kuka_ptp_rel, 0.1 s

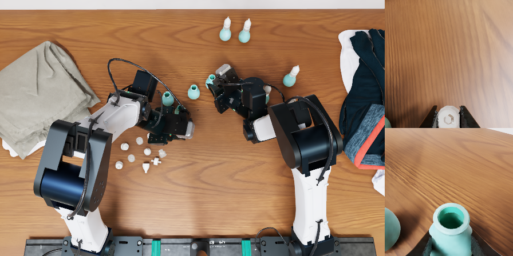R joints 17 132 55 54 -22 -8, 479 -39 21, 70 60 -38, 64 -76 -3, 26. L joints -15 111 62 -34 40 84, 304 53 48, -8 -64 -76, -98 18 -5, 19. Camera 24 30 908, 33 -1 -94, 0 -100 1

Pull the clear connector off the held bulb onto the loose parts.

R: PTP_REL {A1 0.01, A2 0.02, A3 0.07, A4 -0.07, A5 0.01, A6 0.00}
R: GRIP(16.4)
L: PTP_REL {A1 -0.03, A2 -0.12, A3 -0.17, A4 0.23, A5 -0.09, A6 -0.10}
L: GRIP(5.9)
